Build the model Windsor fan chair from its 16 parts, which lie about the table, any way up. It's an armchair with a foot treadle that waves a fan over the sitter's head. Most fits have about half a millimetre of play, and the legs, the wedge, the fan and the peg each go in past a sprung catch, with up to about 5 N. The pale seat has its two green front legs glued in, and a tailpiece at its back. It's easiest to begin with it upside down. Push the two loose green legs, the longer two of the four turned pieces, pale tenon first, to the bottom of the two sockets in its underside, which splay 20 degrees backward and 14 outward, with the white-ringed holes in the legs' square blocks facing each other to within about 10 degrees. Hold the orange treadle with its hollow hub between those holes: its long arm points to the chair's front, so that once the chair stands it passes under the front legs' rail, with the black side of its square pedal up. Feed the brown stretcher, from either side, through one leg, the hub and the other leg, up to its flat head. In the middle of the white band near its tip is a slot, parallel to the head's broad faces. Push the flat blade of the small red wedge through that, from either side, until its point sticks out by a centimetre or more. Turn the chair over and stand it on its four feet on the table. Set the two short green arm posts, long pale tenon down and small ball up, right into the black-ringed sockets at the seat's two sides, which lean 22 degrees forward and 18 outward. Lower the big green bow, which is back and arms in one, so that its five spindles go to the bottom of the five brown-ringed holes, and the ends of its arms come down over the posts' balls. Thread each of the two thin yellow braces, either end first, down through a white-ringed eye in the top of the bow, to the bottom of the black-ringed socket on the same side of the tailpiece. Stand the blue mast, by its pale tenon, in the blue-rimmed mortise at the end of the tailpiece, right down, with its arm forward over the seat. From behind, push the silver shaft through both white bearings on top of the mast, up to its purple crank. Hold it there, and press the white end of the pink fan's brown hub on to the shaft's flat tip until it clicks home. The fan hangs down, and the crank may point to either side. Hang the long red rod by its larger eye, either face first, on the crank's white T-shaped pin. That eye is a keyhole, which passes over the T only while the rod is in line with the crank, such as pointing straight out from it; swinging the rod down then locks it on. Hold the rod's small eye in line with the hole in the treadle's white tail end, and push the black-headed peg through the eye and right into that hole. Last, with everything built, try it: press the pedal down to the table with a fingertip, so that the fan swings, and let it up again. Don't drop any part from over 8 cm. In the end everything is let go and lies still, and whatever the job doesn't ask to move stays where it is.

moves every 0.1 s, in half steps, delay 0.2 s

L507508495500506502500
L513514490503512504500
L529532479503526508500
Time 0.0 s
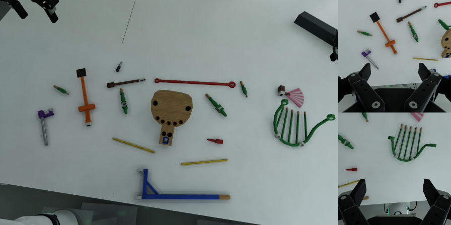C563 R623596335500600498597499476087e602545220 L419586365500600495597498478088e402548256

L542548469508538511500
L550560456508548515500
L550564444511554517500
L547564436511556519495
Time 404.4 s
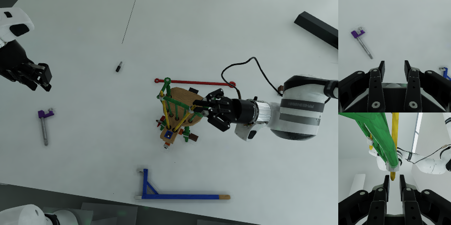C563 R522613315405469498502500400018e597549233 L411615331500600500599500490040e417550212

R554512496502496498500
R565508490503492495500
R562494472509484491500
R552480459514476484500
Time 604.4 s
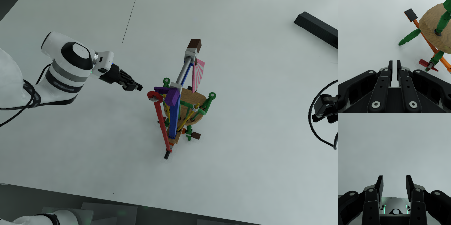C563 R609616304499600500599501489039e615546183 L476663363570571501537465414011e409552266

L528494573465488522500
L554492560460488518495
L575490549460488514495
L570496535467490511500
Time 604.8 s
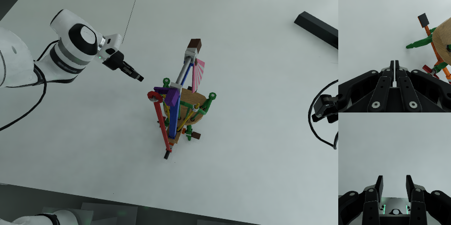C563 R609616304499600500599501489039e615546183 L477661375562578492547455424005e413558276

L574500517471492507500
L574498505472494504500
L580494493470494503500
L587490486470494501500
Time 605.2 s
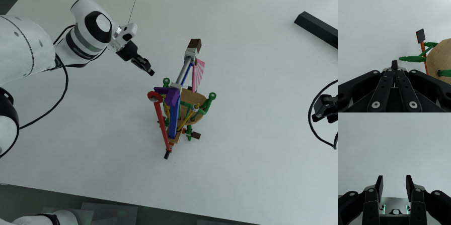C563 R609616304499600500599501489039e615546183 L489659379562577482553443437000e418565284

L594488481472494500500
L598488478471494498500
L572488484479496497500
L572488481481498497500
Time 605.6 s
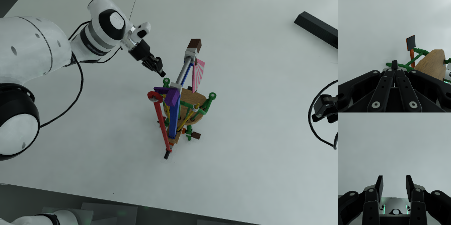C563 R609616304499600500599501489039e615546183 L502659376562574473555435448000e422570289

L573488476481498495500
L584484468477496496500
L567486477483498497500
L565494476486498498500
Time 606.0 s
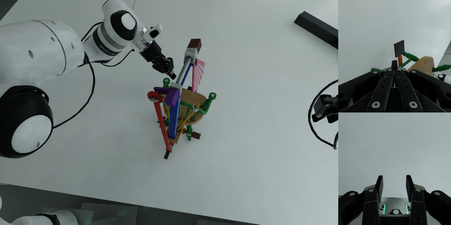C563 R609616304499600500599501489039e615546183 L513658373563570467555429457000e425574291

L559498476488498498500
L555500475488498498500
L547498478489500498500
L538504484492500499500
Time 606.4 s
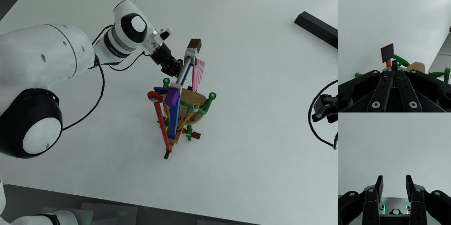C563 R609616304499600500599501489039e615546183 L522658369565567463555426463000e428577292

L531506489
L525508490
L523508492
L521506493
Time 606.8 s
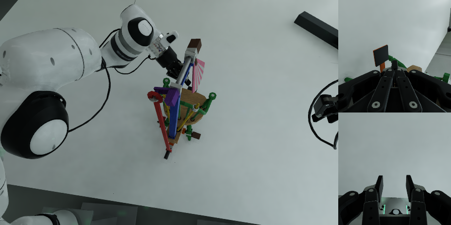C563 R609616304499600500599501489039e615546183 L527660366565565460555424465000e430579293

L518502497
L518504497
L518506499
L518506499
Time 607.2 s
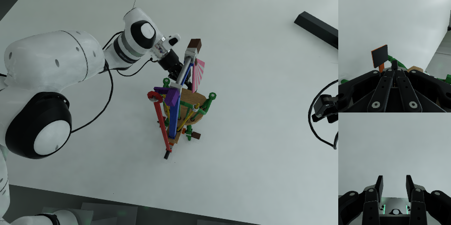C563 R609616304499600500599501489039e615546183 L529662364564565459555424466000e431580293

L516502499
L514500502
L511496502
L511494504
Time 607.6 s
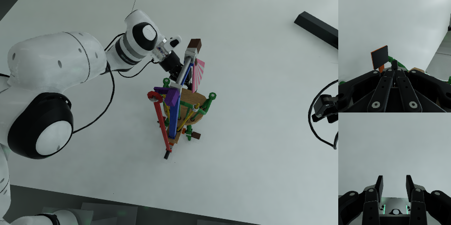C563 R609616304499600500599501489039e615546183 L530663364564565459555424466000e432581293

L509494505
L509494505
L509496503
L506498501
L504498499
hold
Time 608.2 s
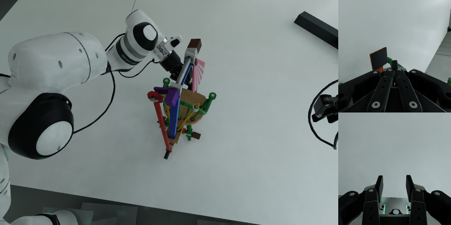C563 R609616304499600500599501489039e615546183 L530663364565565460555424466000e432581293

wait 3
L498504502
L498508502
L501520506
L502530510
L504540512
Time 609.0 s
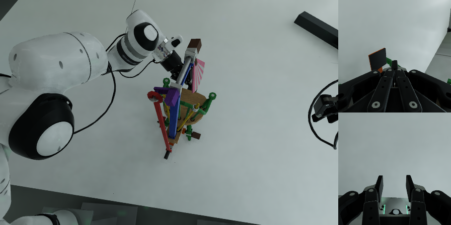C563 R609616304499600500599501489039e615546183 L531663364565565460555424466000e432581293

L504544514
L506546513
L506544513
L506544511
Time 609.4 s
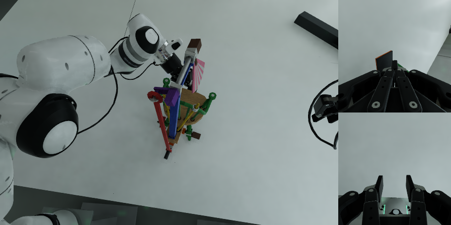C563 R609616304499600500599501489039e615546183 L531668365565565460556424467000e433584295

L506544509
L505544507503504495500
L505544505503504495500
L505544503503504495500
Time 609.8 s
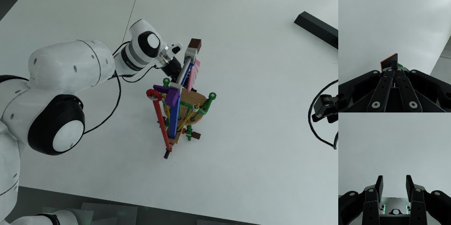C563 R609616304499600500599501489039e615546183 L532674367564565460557424468000e434588297

L502542502503504495500
L502530502505504495500
L502526502505504495500
L502524502505504495500
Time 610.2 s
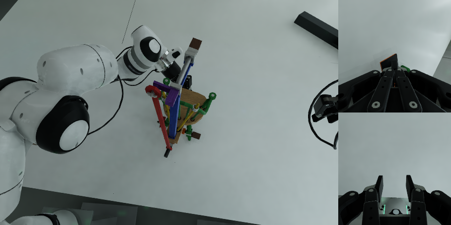C563 R609616304499600500599501489039e615546183 L532681367565565460557424469000e435591298

L500518500503504495500
L500520500503504495500
L500520500503504495500
L500516500503504495500
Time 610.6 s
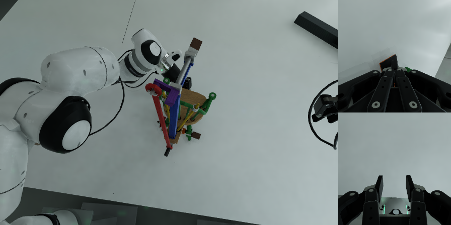C563 R609616304499600500599501489039e615546183 L532684367565565460557424468000e435592299

L500518500503504495500
L500518500503504495500
L500516500503504495500
L500514500505504495500
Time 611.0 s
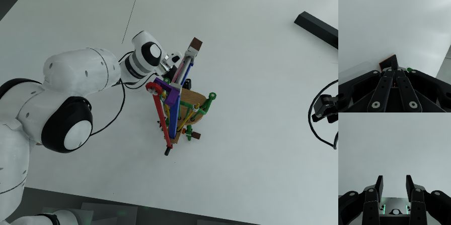C563 R609616304499600500599501489039e615546183 L532686367565565460557424469000e436593299

L500512500505504495500
L500512500504504497500
L500512498504504497500
L500512498504504497500
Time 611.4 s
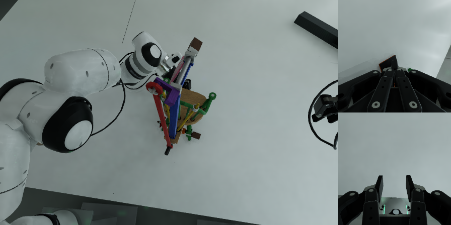C563 R609616304499600500599501489039e615546183 L532687367565565460557424468000e436594299

L500512498504504497500
L500512498
L498512498
L498512498
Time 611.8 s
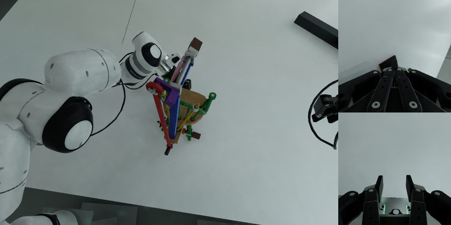C563 R609616304499600500599501489039e615546183 L532687367565565460556424468000e436594299

L498512498
L498508500
L498504500
L498492500
L498480500
L498466502
L498454502
L498444500
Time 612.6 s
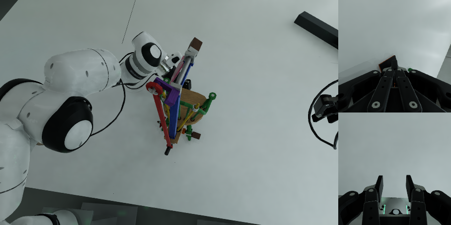C563 R609616304499600500599501489039e615546183 L532687367565565460555424466000e436594299

L495436497
L491432491
L488430488
L485432484494500503500
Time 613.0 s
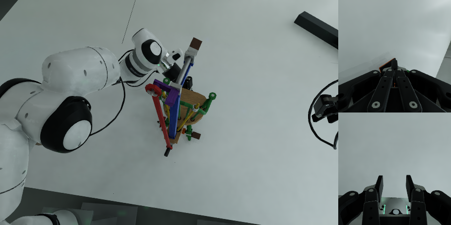C563 R609616304499600500599501489039e615546183 L534682368566564462554423465000e435593299

L483434482495500505500
L480436479495500505500
L478438475495502505500
L473438472495502507500
